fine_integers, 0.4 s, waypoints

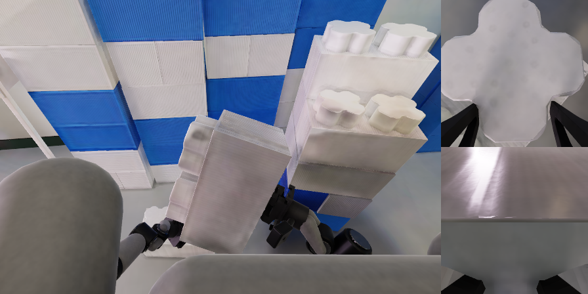R 352 -7 561, 45 88 12, 32 -29 90, 25. L 416 193 195, 36 -43 -83, -76 -65 2, 67. Base. Camera 63 62 1013, 70 0 -72, 1 -100 0
35227,-666,56058,8946,18512,23293,2517,41608,19319,19535,25300,-11488,7649,6723,0,0,0

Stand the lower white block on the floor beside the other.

35229,-658,55862,8947,18617,23168,0,40795,20975,22872,25456,-11453,7648,7558,0,-1,-1
